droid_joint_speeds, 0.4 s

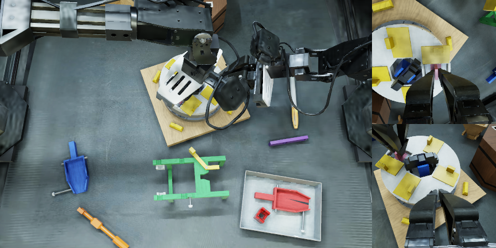R joints -19 1 62 -13 -38 7, 92 -87 76, 14 88 -45, 99 -15 0, 2. L joints 6 32 -20 -5 86 42, 36 7 99, -9 13 -99, -80 58 15, 4. Camera -247 -8 722, 33 1 -94, 0 -100 0

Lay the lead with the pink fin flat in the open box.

[-0.01, 0.01, 0.00, -0.02, -0.01, 0.02, 0.97, 0.00, 0.00, 0.07, 0.00, -0.07, 0.01, 1.00]
